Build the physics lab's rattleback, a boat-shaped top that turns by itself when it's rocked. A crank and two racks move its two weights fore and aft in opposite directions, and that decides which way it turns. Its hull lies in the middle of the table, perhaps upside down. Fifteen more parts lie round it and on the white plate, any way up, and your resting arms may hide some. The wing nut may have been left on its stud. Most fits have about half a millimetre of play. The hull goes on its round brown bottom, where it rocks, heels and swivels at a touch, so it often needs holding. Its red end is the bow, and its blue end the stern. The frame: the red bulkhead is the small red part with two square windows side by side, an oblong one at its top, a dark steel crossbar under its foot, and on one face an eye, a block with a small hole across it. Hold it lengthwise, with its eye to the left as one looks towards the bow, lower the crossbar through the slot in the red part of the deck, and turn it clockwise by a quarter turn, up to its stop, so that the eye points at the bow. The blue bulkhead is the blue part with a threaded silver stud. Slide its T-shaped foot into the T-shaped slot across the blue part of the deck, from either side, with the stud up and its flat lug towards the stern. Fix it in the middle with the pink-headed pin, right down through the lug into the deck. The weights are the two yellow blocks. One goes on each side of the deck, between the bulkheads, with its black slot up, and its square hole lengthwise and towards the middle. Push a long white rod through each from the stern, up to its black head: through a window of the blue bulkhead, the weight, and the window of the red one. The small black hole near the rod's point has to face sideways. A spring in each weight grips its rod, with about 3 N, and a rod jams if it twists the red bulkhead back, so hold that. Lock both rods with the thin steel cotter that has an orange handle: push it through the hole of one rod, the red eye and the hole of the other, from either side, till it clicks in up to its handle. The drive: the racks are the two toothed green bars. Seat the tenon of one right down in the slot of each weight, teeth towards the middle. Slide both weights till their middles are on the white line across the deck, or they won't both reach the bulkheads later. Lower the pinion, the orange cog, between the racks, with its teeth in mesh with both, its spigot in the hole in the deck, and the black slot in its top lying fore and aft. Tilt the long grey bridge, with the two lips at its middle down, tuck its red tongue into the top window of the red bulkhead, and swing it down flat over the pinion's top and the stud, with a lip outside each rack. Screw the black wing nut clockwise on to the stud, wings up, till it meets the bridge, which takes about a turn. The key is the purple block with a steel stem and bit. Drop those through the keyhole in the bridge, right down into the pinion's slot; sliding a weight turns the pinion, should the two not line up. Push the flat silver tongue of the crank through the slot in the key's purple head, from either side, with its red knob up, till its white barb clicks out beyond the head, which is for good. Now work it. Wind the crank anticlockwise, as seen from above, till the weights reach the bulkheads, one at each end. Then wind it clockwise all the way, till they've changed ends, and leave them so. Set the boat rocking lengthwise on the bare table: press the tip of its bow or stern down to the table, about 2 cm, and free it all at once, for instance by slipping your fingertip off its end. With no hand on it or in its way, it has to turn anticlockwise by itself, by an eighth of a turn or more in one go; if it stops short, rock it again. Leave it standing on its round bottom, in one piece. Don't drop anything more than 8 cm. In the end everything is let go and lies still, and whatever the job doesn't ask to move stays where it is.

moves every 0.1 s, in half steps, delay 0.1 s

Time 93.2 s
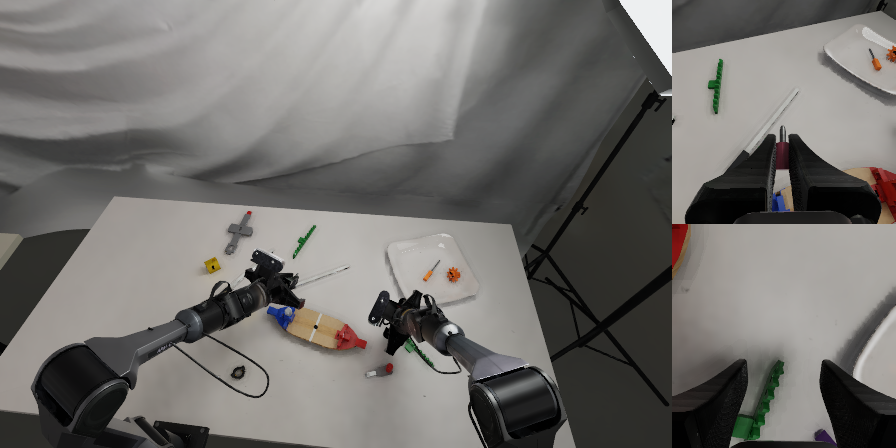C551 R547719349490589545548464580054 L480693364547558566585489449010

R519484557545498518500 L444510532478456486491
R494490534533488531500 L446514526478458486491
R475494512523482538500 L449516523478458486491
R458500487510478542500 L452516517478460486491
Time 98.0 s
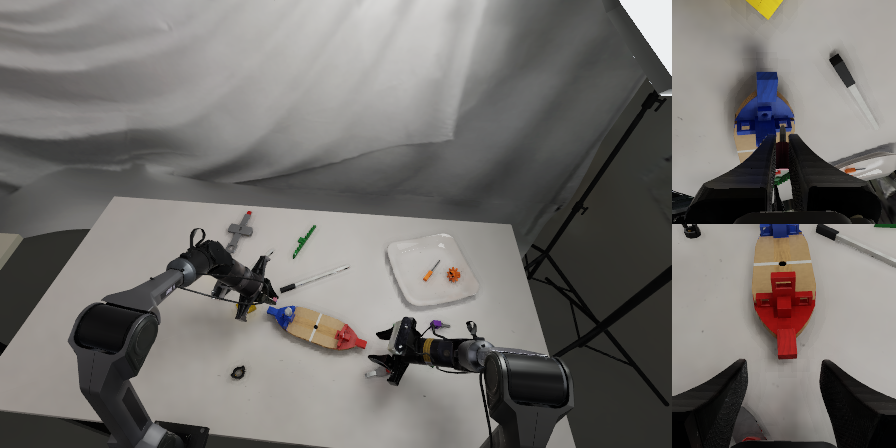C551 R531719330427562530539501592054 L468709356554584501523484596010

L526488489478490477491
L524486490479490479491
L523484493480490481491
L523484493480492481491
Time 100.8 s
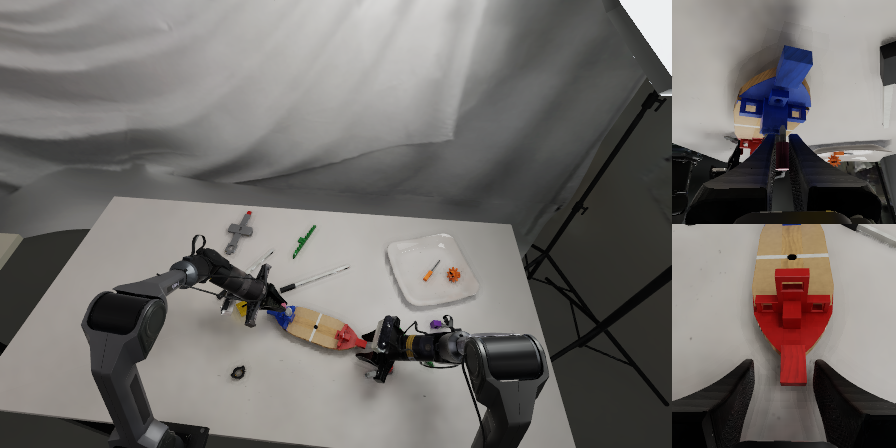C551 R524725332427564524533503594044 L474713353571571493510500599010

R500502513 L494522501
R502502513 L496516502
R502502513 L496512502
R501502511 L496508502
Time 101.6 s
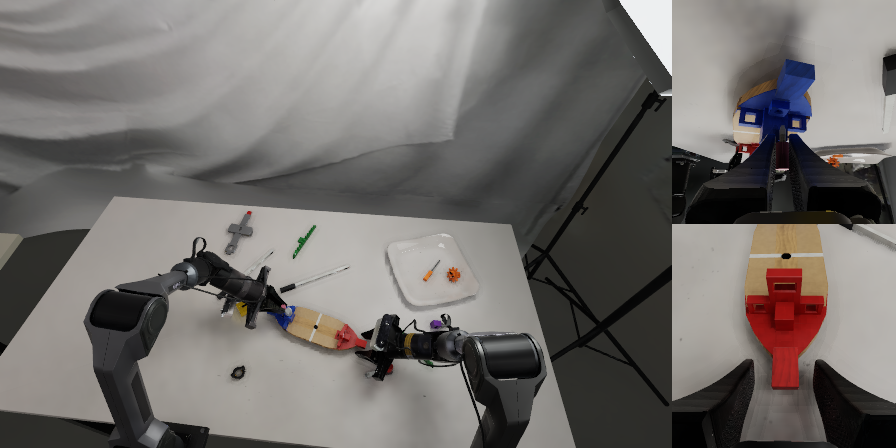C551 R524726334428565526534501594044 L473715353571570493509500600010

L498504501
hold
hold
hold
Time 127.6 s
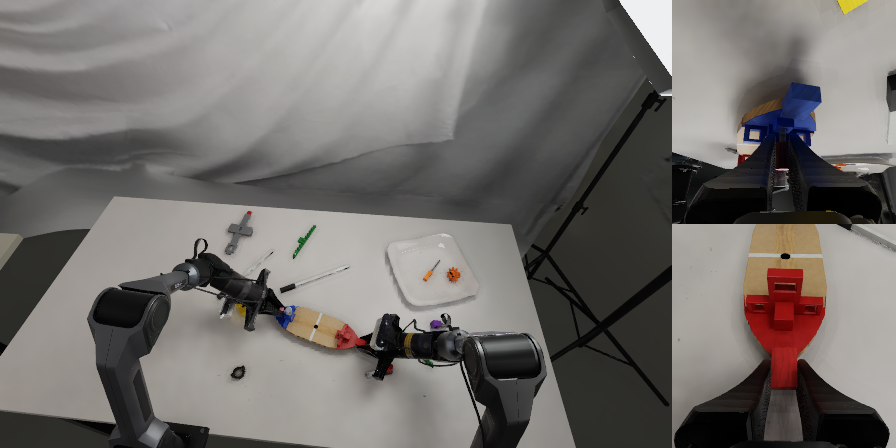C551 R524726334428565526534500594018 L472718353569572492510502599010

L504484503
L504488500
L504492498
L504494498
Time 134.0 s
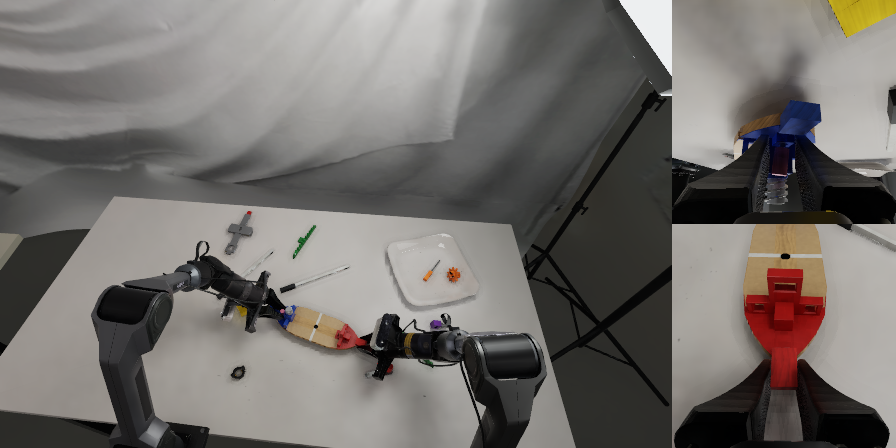C551 R524726334428565526534500594018 L472721353569572492509502600020

L500494500
L502496499
L502496499
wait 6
L501486497
L500474496
L501478497
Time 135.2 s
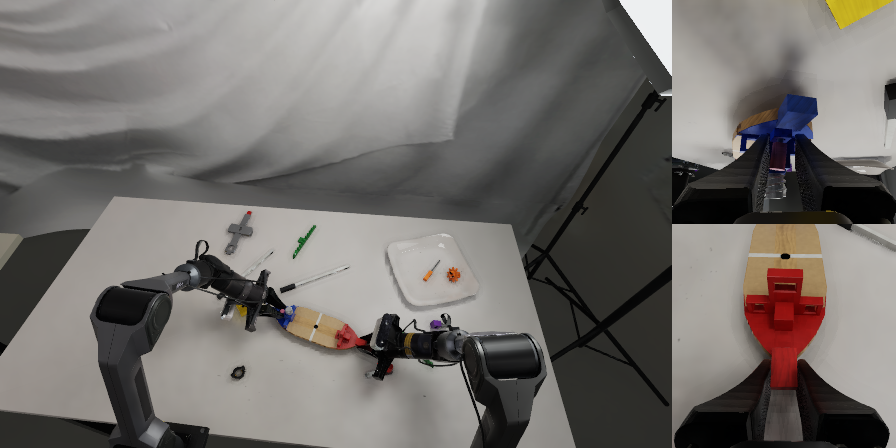C551 R524726334428565526534500594018 L472720353569572493509501600020

L499490498
L499498498500500500481
L499500498500500500481
L499500498500500500492
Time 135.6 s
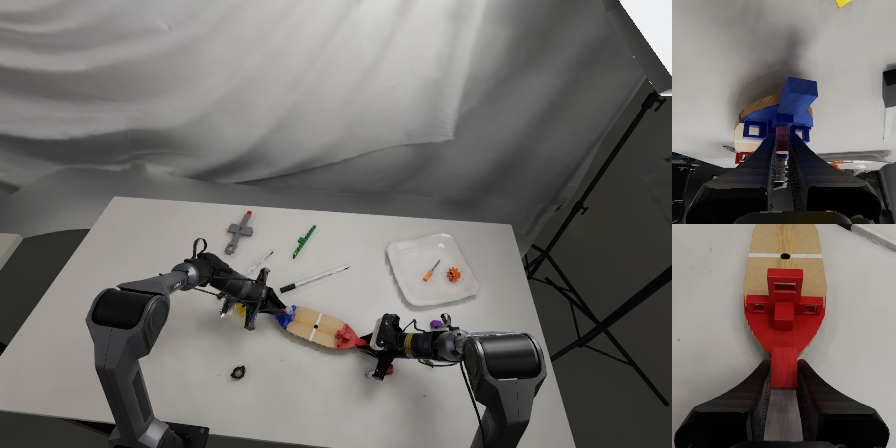C551 R524726334428565526534500594018 L472717353570571493509501600010

L499502498500500500492
L499502498500500500492
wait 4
L498504501
L495508504
L495510504
L495512504
L497516504
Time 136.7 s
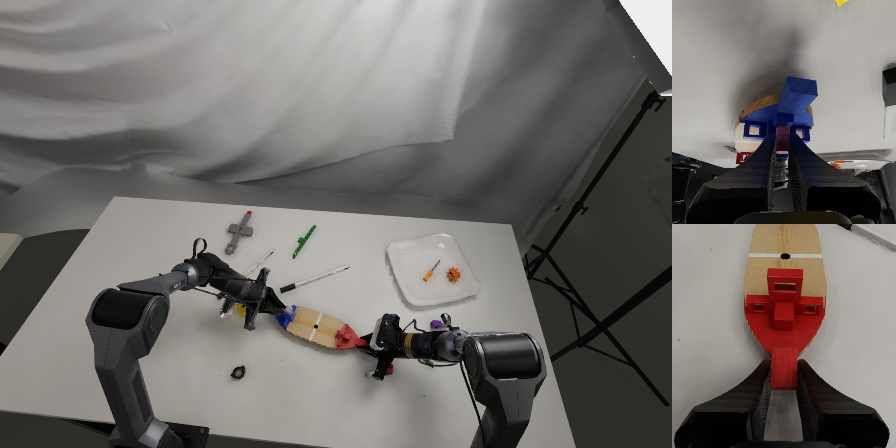C551 R524726334428565526534500594018 L472717353570571493510500600010

L495518504
L495518504
L495514504
L496514502
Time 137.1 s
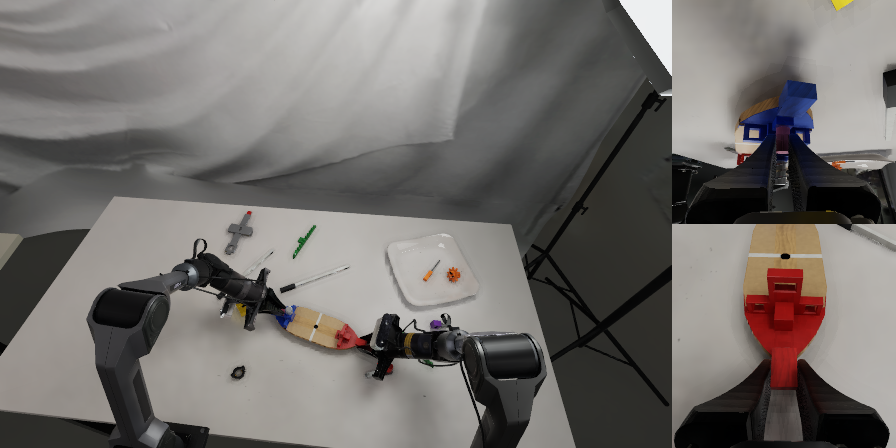C551 R524726334428565526534500594018 L472718353570571493511500599010

L495512504
L497512504
L496512502
L496510502
L496510502
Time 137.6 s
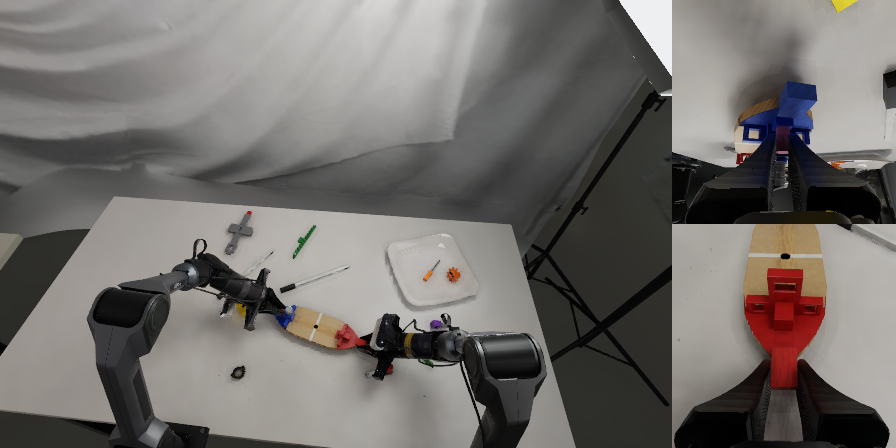C551 R524726334428565526534500594018 L472718353570571493510500599010

L496510502
L496508502
L496508502501498502516
L498508501499498503516
L498508501499500503512
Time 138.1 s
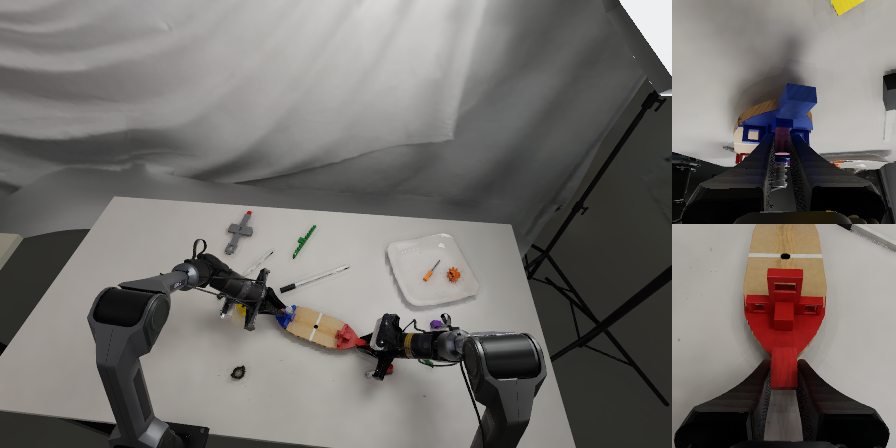C551 R524726334428565526534500594018 L472719354570571493509501600018

L501496497
L503492496
L503492496
L504492498
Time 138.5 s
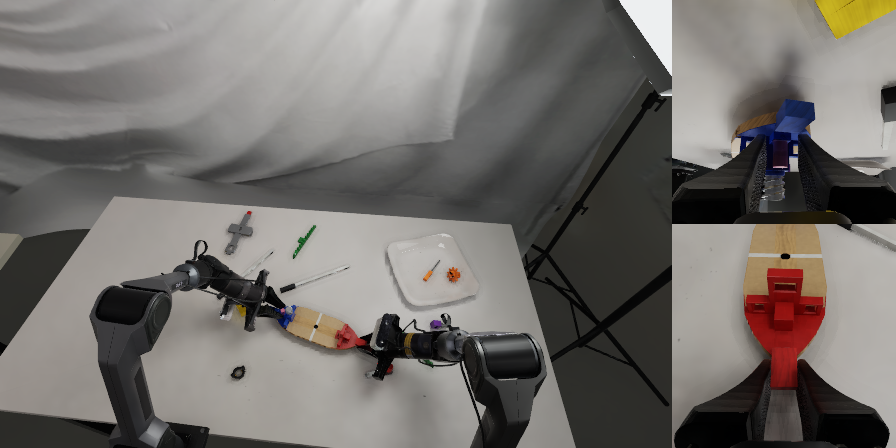C551 R524726334428565526534500594018 L471721354569572493509501600024

L495474498
L484456499
L478446500504504500500
L473442504509508500500
L475458503520518504537
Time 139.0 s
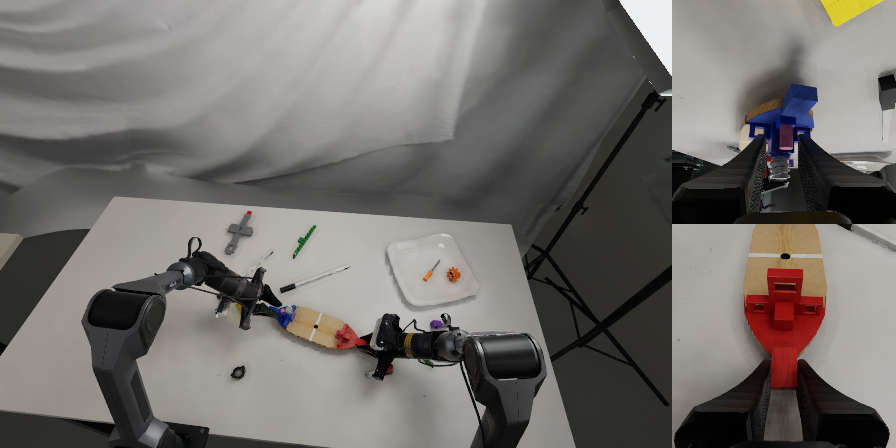C551 R524726334428565526534500594018 L469716353569572492511501599024

L479474502528526506537
L482490500533534508523
L487498500536538509505
L487500500536538509500
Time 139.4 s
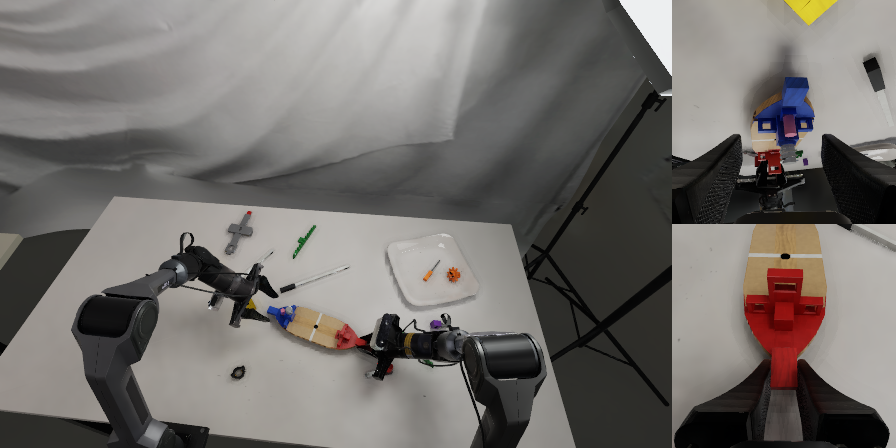C551 R524726334428565526534500594018 L465713352566575491524490597060

L484500503536538509500
L486502507536538509500
L486502507536538509500
L485502510536538509500
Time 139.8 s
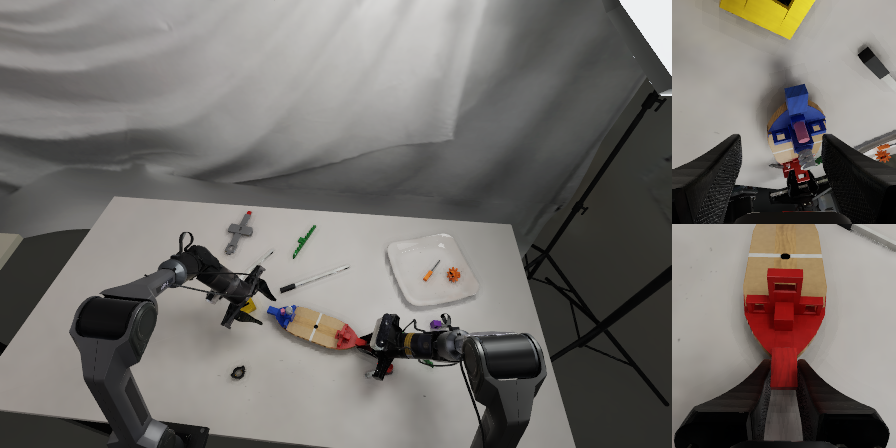C551 R524726334428565526534500594018 L463714351561579490544477587061

L486500512536538509500
L486500512536538509500
L486500513536538509500
L485500514536538509500
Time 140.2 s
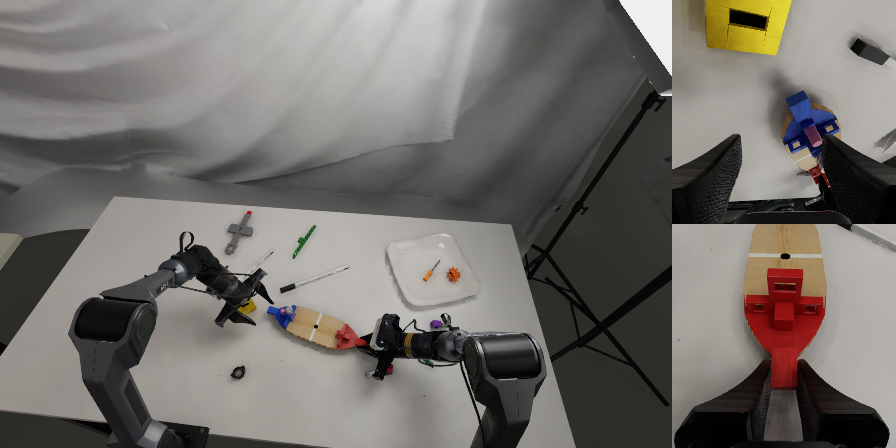C551 R524726334428565526534500594018 L460715351555583491562467571061

L485500514536540509500
L485500514534540510500
L485500514534540510500
L485498514534540510500
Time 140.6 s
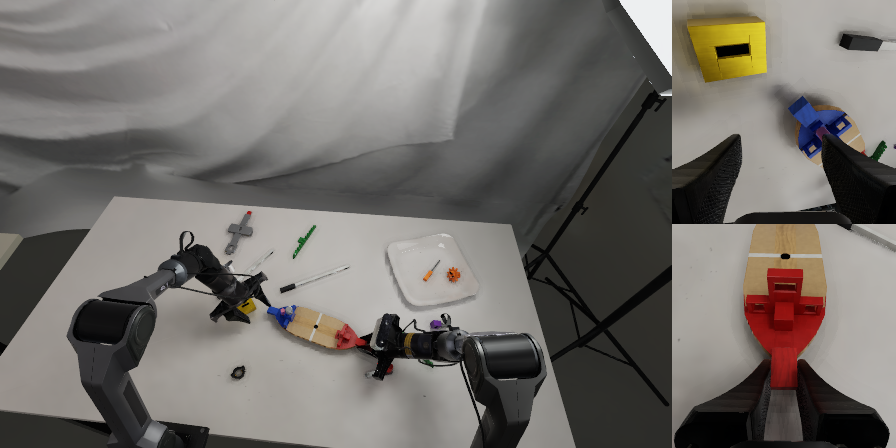C551 R524726334428565526534500594018 L457716352550586492577460550061

L486496516534540510500
L486496516532542511500
L485498514532542511500
L486498516532542511500
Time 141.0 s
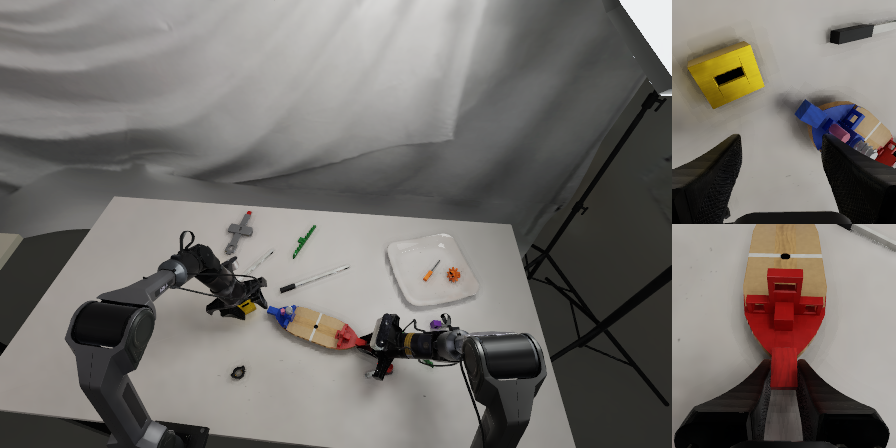C551 R524726334428565526534500594018 L455717353544590495587458525061

L486496518532542511500
L488496517529542510500
L487496515529542510500
L488494517529542510500
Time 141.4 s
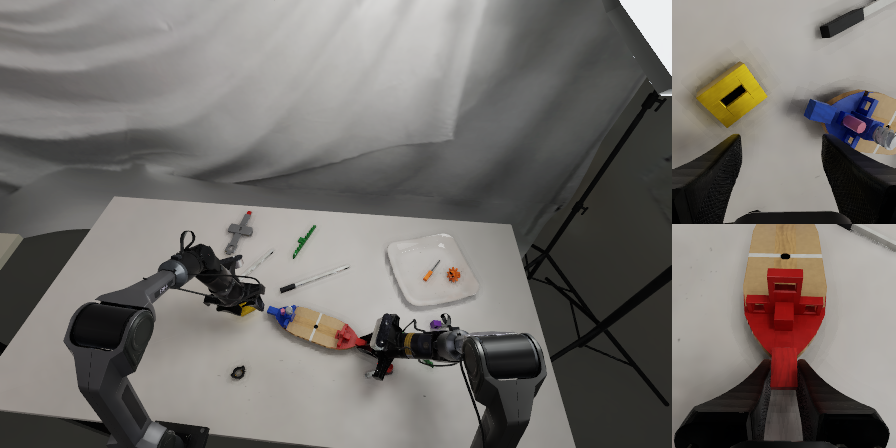C551 R524726334428565526534500594018 L452717354539592497592461499061

L486494518529542510500
L488494517528542511500
L488494517529544513500
L490492516527544514500
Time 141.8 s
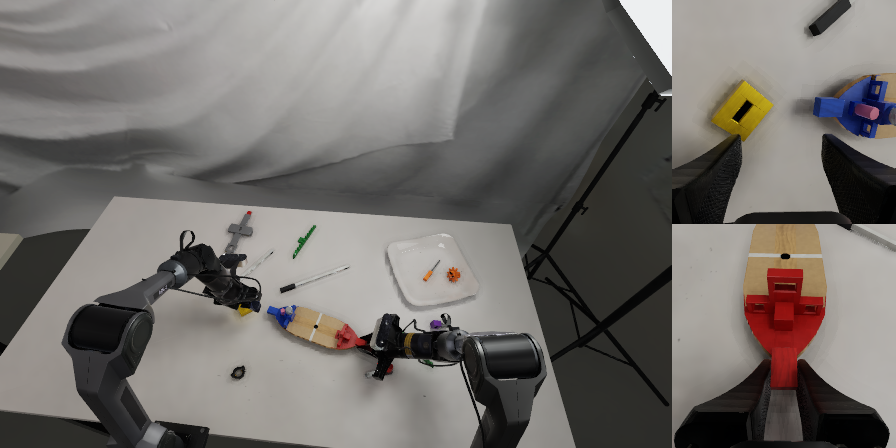C551 R524726334428565526534500594018 L450717355534594501591467473061

L490492516527544514500
L491490518526544512500
L491490518526544512500
L492490520526544512500
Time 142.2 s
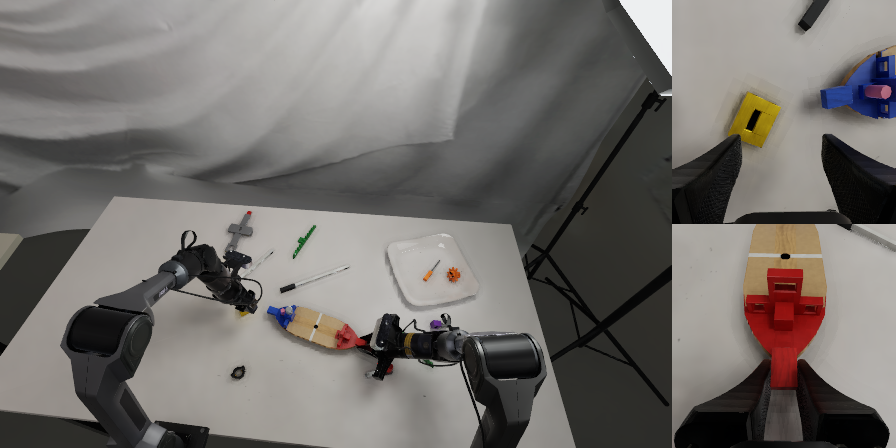C551 R524726334428565526534500594018 L448716357529596504583477449061

L492488520526544512500
L492488520526544512500
L494488519524544513500
L497496517520534510500
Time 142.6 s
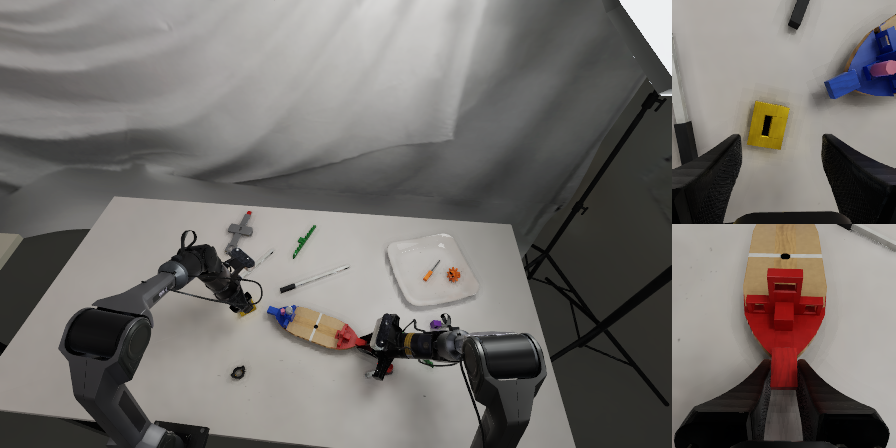C551 R524726334428565526534500594018 L446715359525597508569488428061

L501504515514524506500
L504510513511516504500
L505514511511512504500
L505518511509512505500
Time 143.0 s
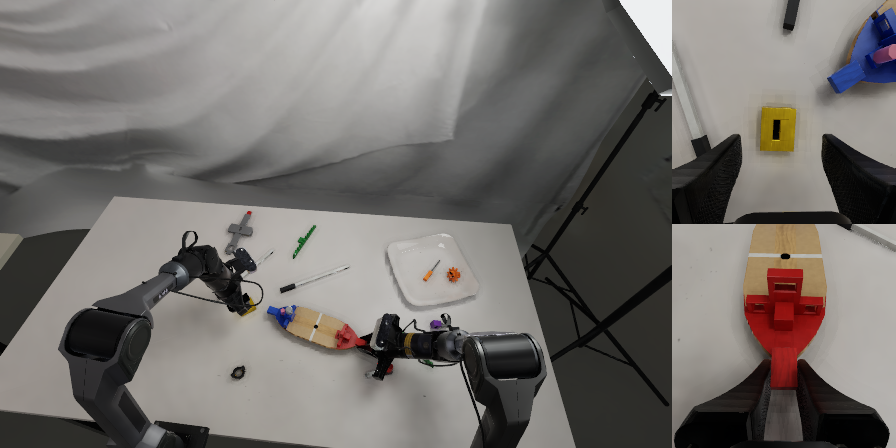C551 R524726334428565526534500594018 L446716360523597511559495419061

L504520509506510504500
L504514507505506502500
L503510505
L502506504
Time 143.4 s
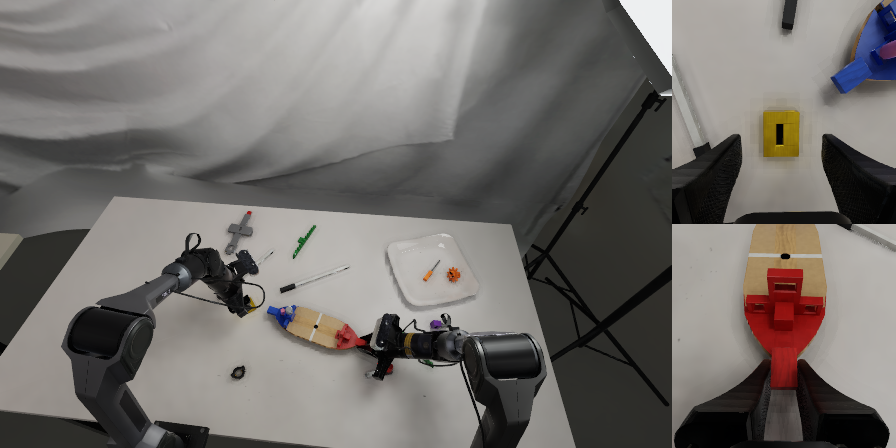C551 R524726334428565526534500594018 L446718361522597512556498417061

L504504505
L504504505
L504504505
L502504504
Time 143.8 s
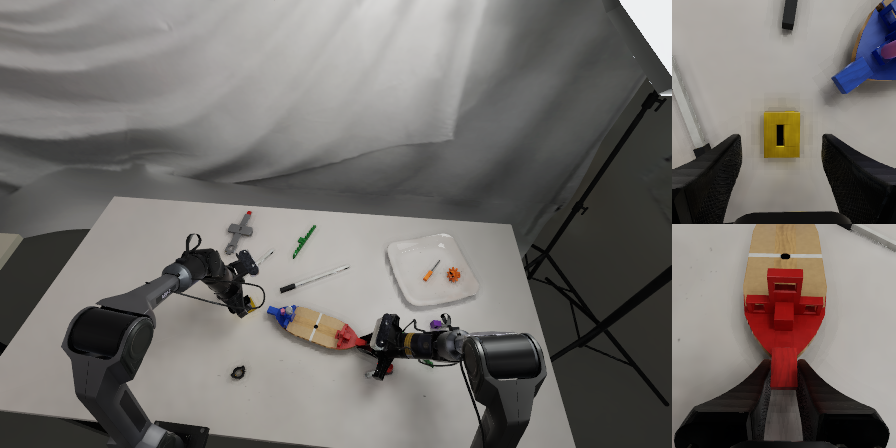C551 R524726334428565526534500594018 L446718361522597513555499417061

L503504501
hold
hold
hold
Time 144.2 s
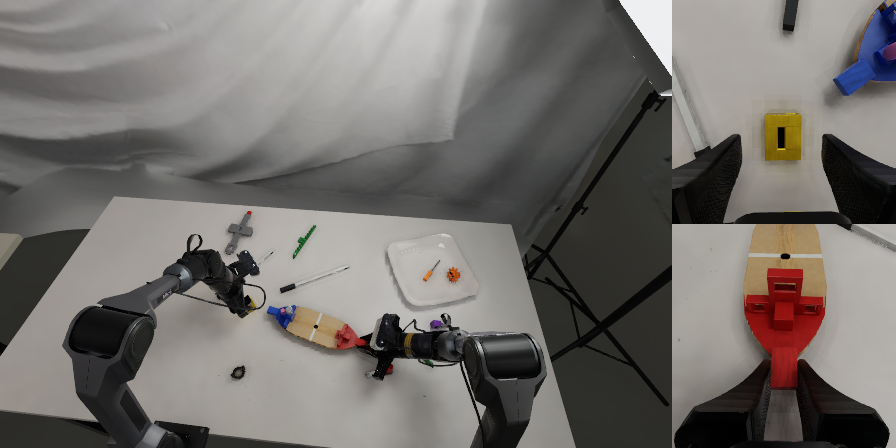C551 R524726334428565526534500594018 L447718361522597514555500416061

hold
L505516502
L508532503
L508534503
L508532503
L507524505
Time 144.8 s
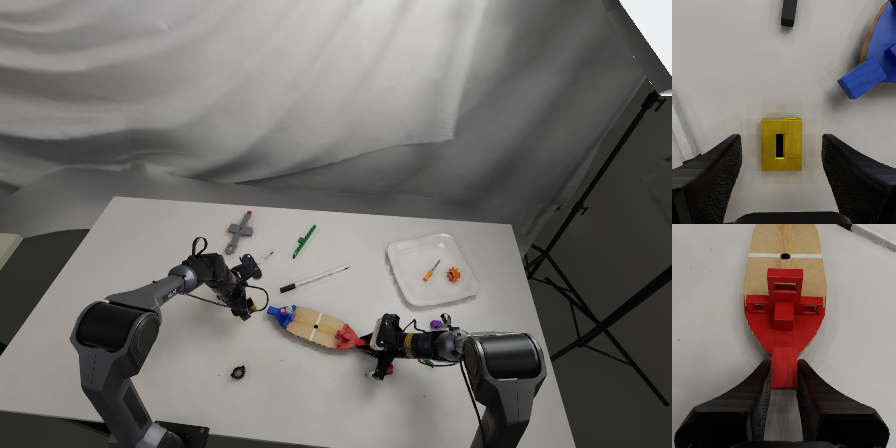C551 R524726334428565526534500594018 L447723361521597513555499416061

L507520505
L505514502
L505512502
L505512502
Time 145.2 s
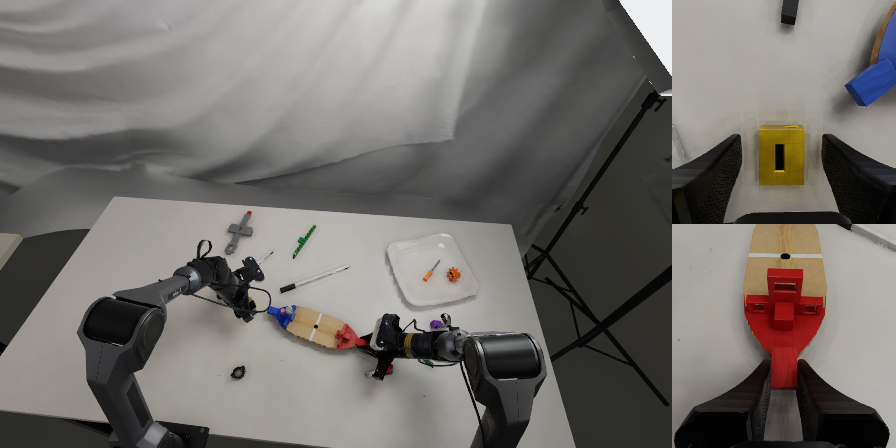C551 R524726334428565526534500594018 L448726362521597514555500416061

L504516505
L504516505
L504512503
L503506501
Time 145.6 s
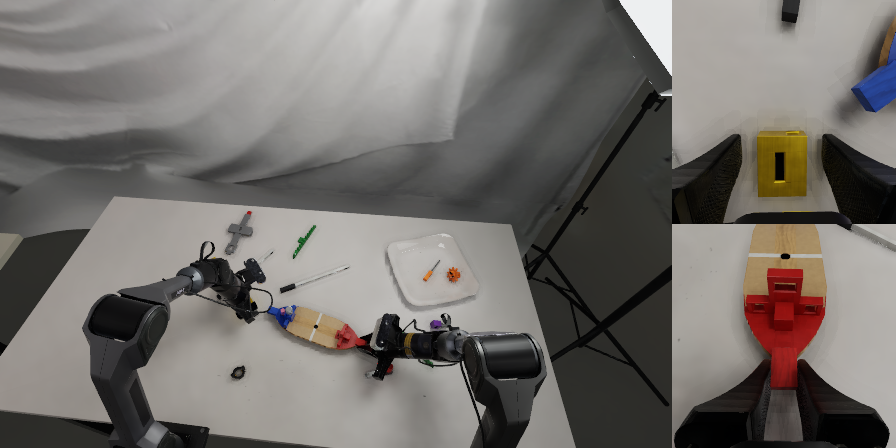C551 R524726334428565526534500594018 L449729362521597514555500416061

hold
hold
hold
L502500499499500498462
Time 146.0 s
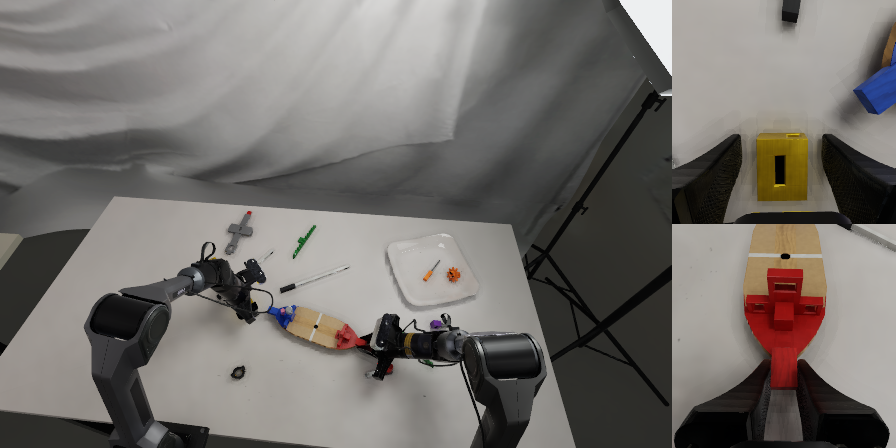C551 R524726334428565526534500594018 L449729362522597514555500416061

L502500499499500498462
L500500500500500500476
L499500498500498500490
L499500498500498500490
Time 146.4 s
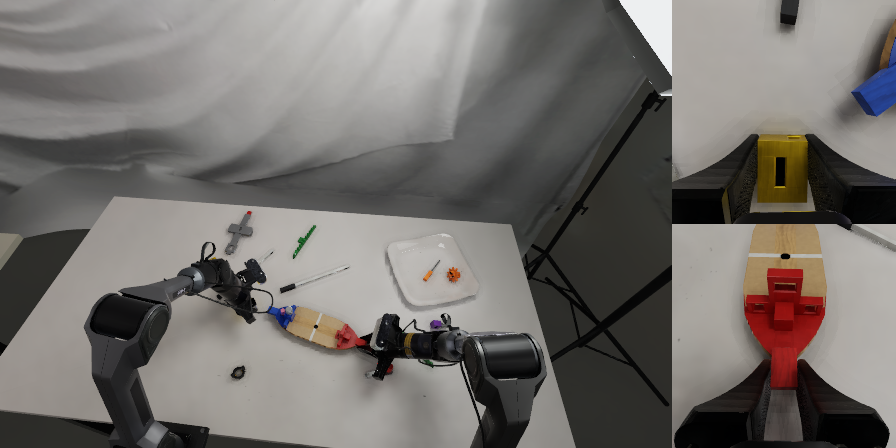C551 R524726334428565526534500594018 L449729362522597514555499416034

L500500500500500500490
L498500501
L497500499
L499500498
L499500498
L499478498
L499456498
L528436502503510496490
L558420509506522495490
L591412518512536492490
L608410516513544491490
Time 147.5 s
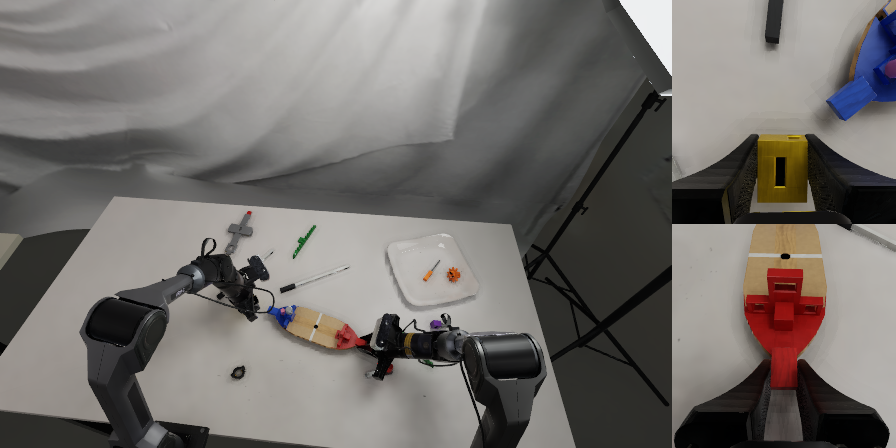C551 R524726334428565526534500594018 L454723362524596512550498413034

L604418507513542491490
L596424500513538489490
L583434497511532490490
L581434493511532490490
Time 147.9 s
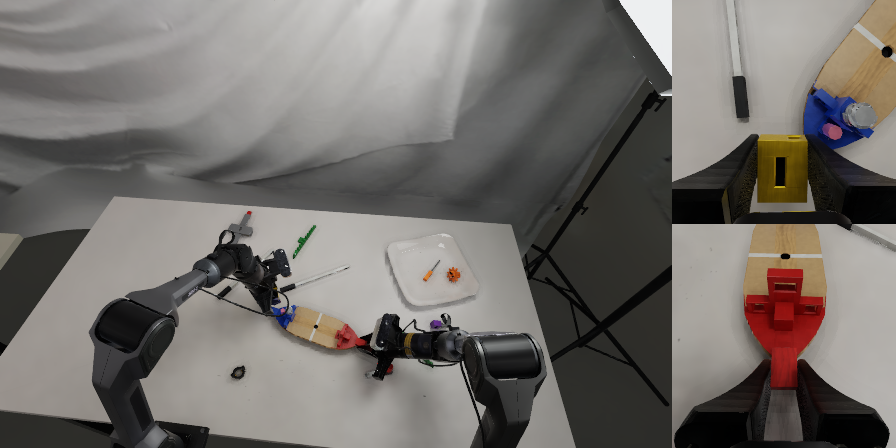C551 R524726334428565526534500594018 L469714362530595510530501405034

L581432489511534490490
L576436487511532490490
L576444483510538493490
L577454480509542496490
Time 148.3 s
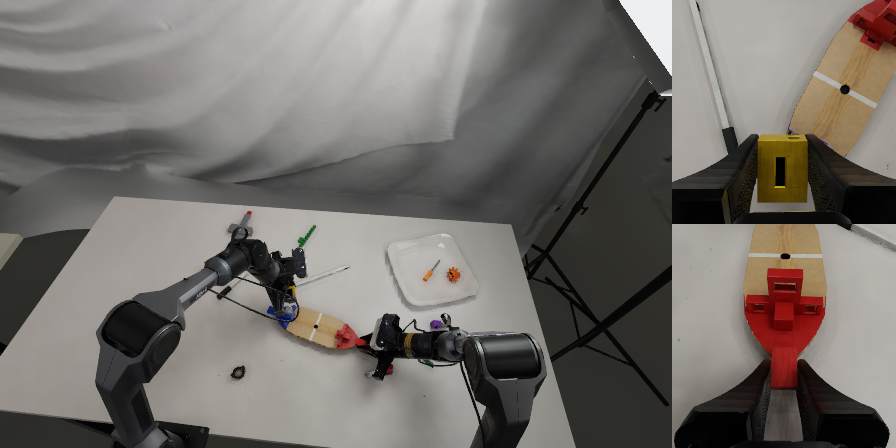C551 R524726334428565526534500594018 L481707360535593508513503401034

L567480478504546505490
L556506477501546511490
L537532480497546517490
L522542482498544519490
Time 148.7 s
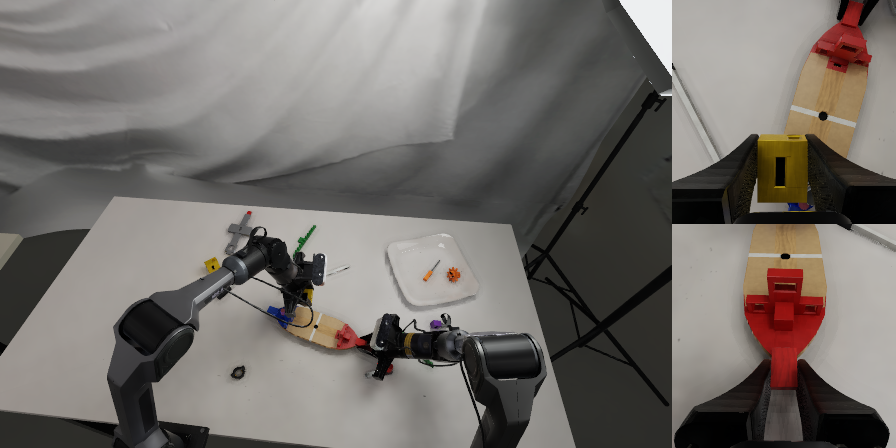C551 R524726334428565526534500594018 L491707356535594501490505401034

L512528492500532513490
L507522496500522509490
L507516501502514504490
L506516504504510503490
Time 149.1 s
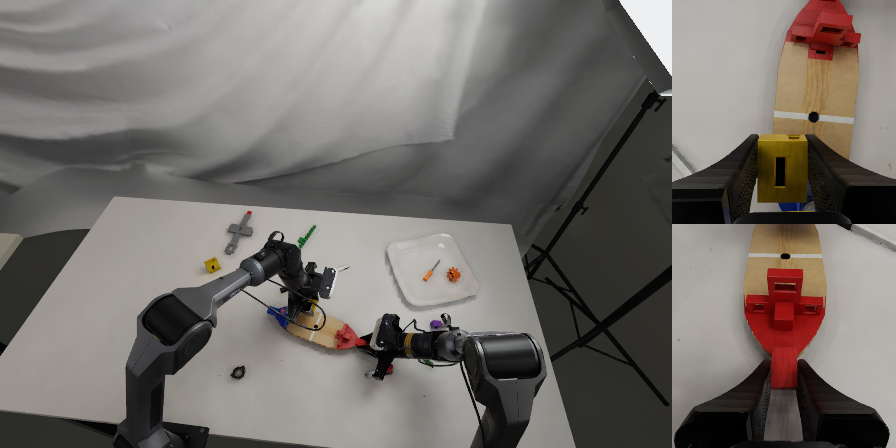C551 R524726334428565526534500594018 L493714353527596493474500403034

L506514504503510501490
L506512504503508501490
L506512504503508501490
L506510504503506501490
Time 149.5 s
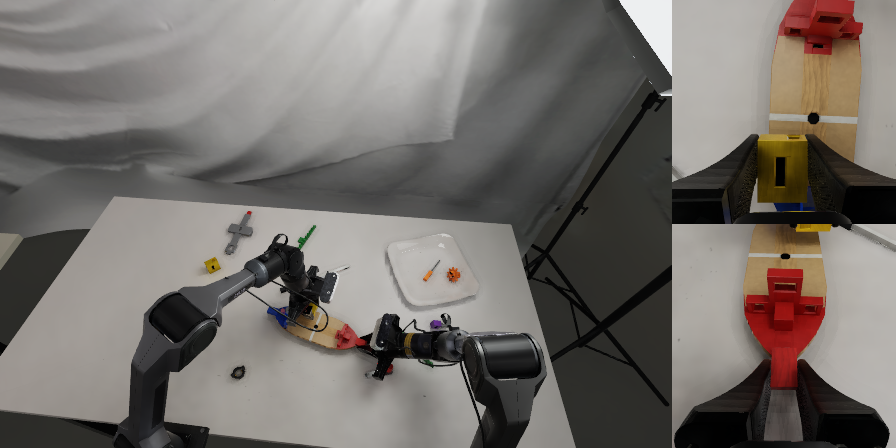C551 R524726334428565526534500594018 L493718353525596491470499405034

L506510504503506501490
L504510505503506501490
L504504505503506501490
L504500503
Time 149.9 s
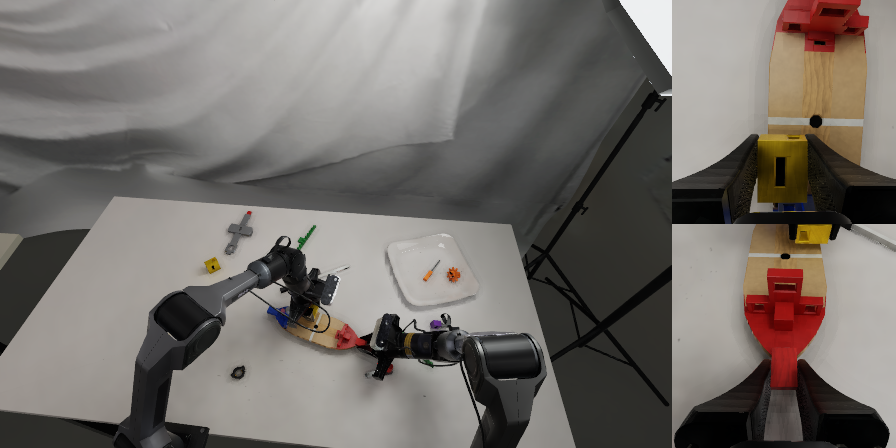C551 R524726334428565526534500594018 L493721353524597490469499405034

L504494503
L504492505
L503492505
L503492505
L504492505
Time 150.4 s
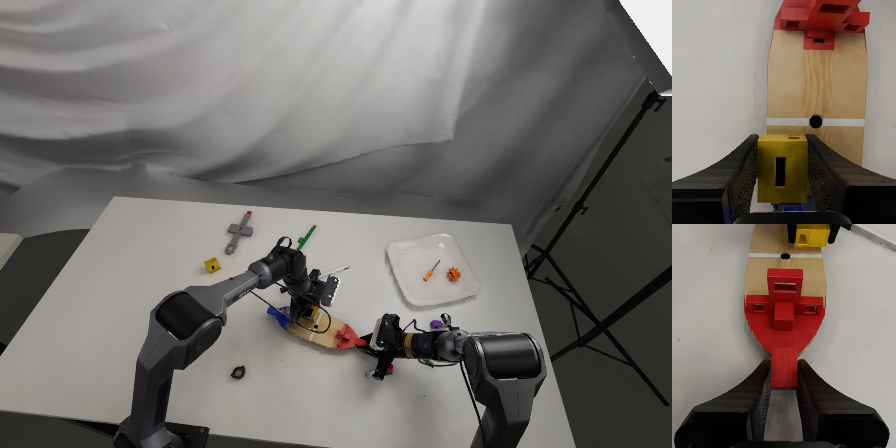C551 R524726334428565526534500594018 L493721353524597490468498405034

L504494505
L504494505
L502494504
L502496504
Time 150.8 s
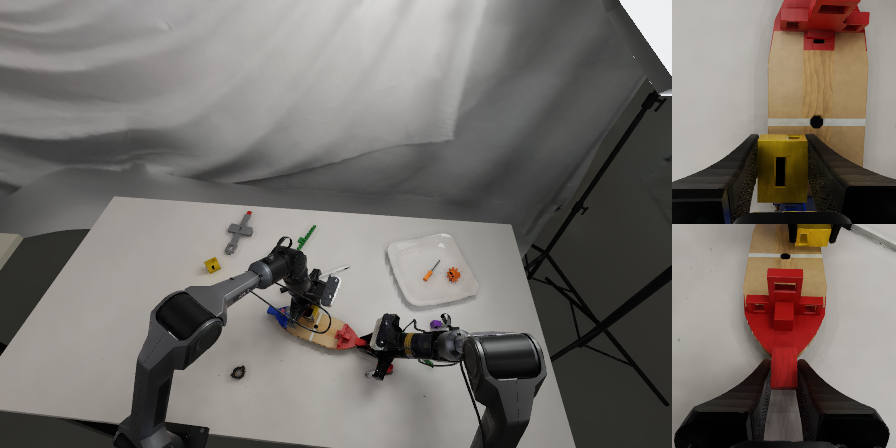C551 R524726334428565526534500594018 L494721353524597491467499406034

hold
hold
hold
hold
